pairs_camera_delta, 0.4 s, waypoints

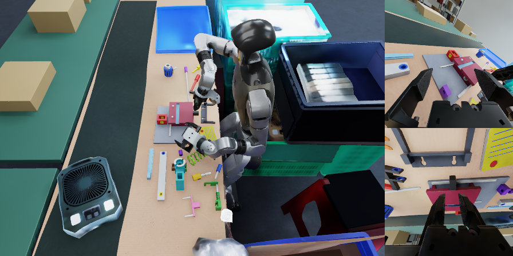R 15 -99 1183, -28 58 76, -7 78 -62, 24. L -44 16 1081, -70 -39 60, 54 -84 10, 82. Camera 948, 0 -61 -79

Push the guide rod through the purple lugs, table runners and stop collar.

R: position x=-81 y=-56 z=+39 rotation rx=-2.3 ry=+15.5 rz=+22.7 grip=+1 | L: position x=+0 y=+0 z=+0
